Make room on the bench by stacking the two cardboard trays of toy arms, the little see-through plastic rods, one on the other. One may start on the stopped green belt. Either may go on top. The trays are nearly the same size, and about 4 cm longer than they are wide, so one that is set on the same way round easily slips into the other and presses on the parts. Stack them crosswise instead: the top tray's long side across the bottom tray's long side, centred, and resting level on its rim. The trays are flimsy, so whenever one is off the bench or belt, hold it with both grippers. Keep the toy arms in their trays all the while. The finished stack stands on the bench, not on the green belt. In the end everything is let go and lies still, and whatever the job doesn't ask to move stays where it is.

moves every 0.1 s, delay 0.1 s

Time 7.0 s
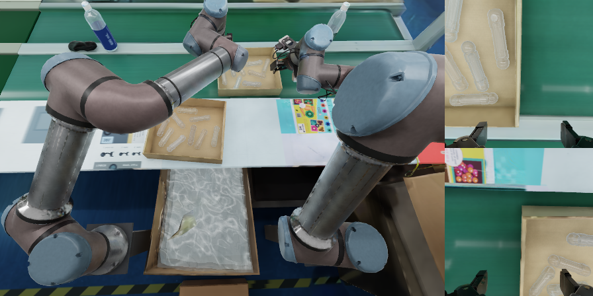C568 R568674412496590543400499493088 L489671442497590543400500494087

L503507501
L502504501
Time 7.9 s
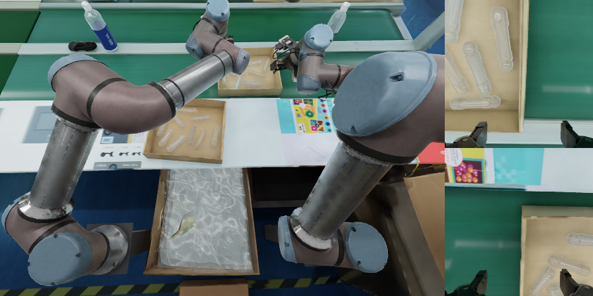C568 R568674412496590543400499493088 L490674442497590543400500493087

R501511501500500499460 L500512501500500500460
R501516501 L500516501
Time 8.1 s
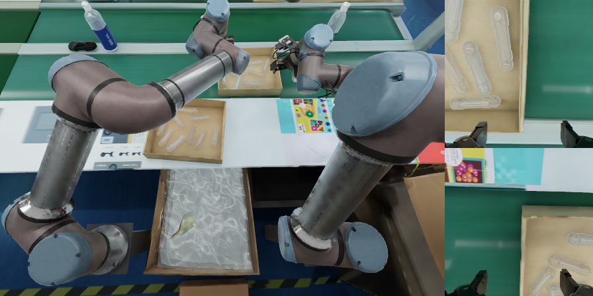C568 R568674412496590543400499493081 L491674442497590544400500493083

R501518500500500499460 L500518500500500500460
R500519500500500500473 L500518500500499500468
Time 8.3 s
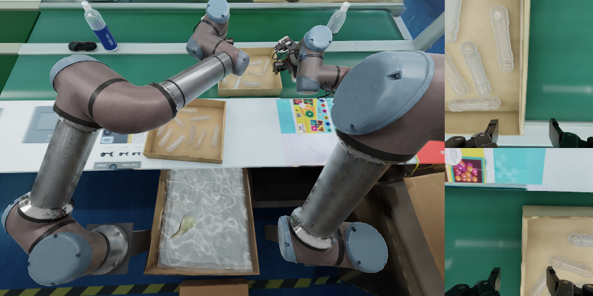C568 R568675412497590543400500493053 L491676442497590544400500493057

R500518500500500500485 L500517500500499501483
R500514500500500500484 L500513500500500501485
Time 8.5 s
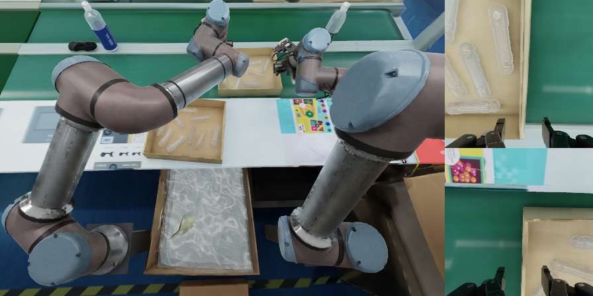C568 R568677412497590544400500493043 L491678442497590544400500493045

R500513500500500500494 L500512500499500501489
R500512499 L500511500
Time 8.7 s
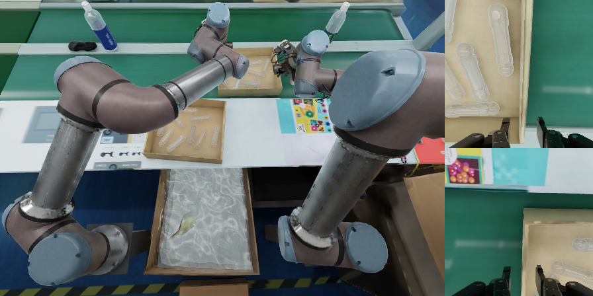C568 R568679413497590544400500493033 L491680442497590544400500493033

R500512499 L500510500
R500512499 L500509500
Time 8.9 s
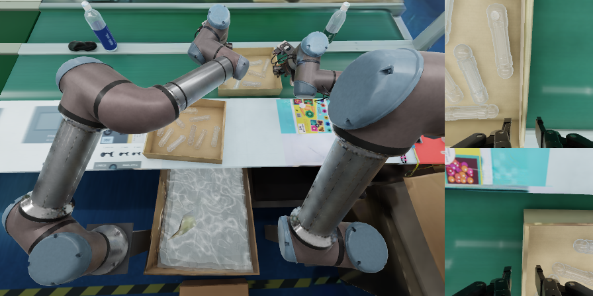C568 R568680413497590544400500493032 L491681442497590543400500493032

R500512499 L500509500
R500511499 L500508500
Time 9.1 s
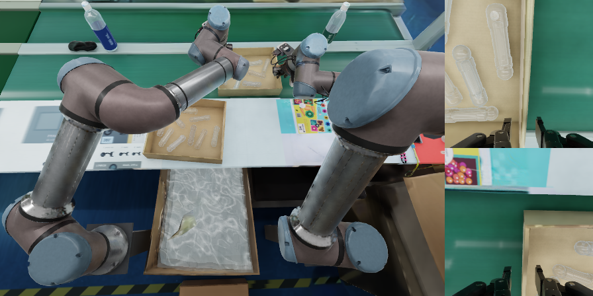C568 R568681412497590544400500493032 L491682442496590543400499493032

R500510500 L500508500
R500509500 L500507500
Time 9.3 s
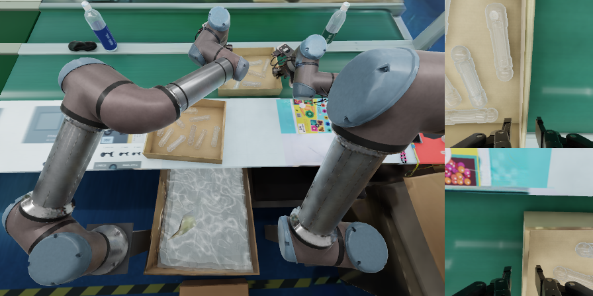C568 R568682412497590544400500493032 L491683442496590543400499493032

R500509500 L499507500
R500508499 L499507500
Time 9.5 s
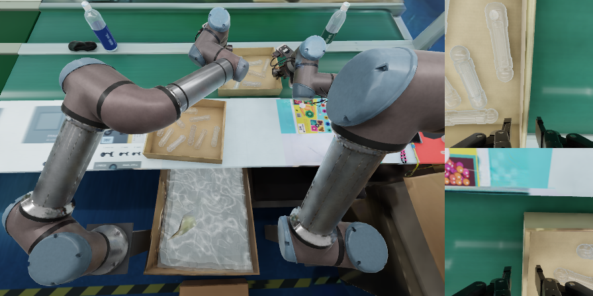C568 R568683413497590544400500493032 L491684443496590543400500493032

R500507499 L499506499
R500507499 L499506499
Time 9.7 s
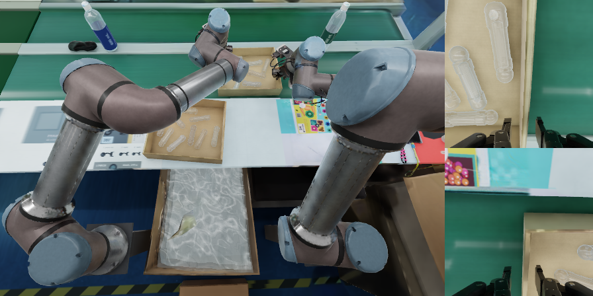C568 R568684413497590544400500493032 L491684443497590543400500493032

R500506499 L499505499
R500506499 L499505499
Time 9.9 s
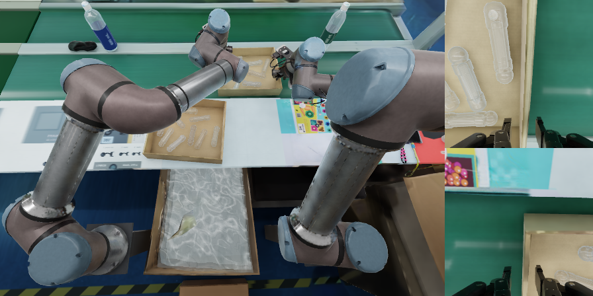C568 R568684413497590544400500493032 L491685443497590543400500493032

R500506499 L499505500
R500506500 L499505500
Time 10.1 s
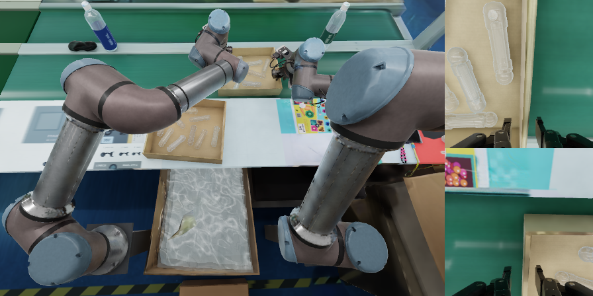C568 R568685412497590544400500493032 L491685442497590543400500493032

R500506500 L500505500
R500506500 L500505500
